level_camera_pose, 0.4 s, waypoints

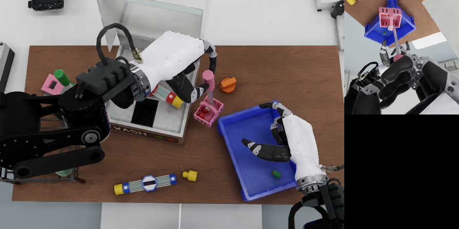R 147 798 194, -85 24 47, 45 -14 88, 72, tips -57 98 189, -59 187 202, -63 120 151, -83 124 141, -103 129 132. L 47 652 242, 72 66 -22, 39 -13 91, 17, tips 36 117 188, 39 172 198, 43 127 147, 64 131 139, 85 135 132. Camera 976, -3 96 26, 100 3 0
R537700298415524547545486588072t500500500i500500500m500500500r500500500l500500500 L512663310572566478539487591017t500500500i500500500m500500500r500500500l500500500

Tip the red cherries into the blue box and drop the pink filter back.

R537700298415524547545486588076t500501500 L514664311571567477540488591000t500499500i500501500
